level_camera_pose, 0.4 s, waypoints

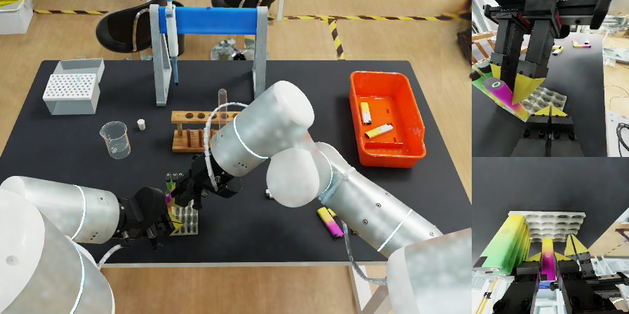R -129 801 528, -65 76 -3, 6 1 -100, 21. L -124 839 481, 63 71 32, 44 1 -90, 0. Camera 859, 1 78 63, 100 -1 0
R468700382435576497506501400021 L469710370563571532544501410000

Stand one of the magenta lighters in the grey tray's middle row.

R468701382435576497506501400011
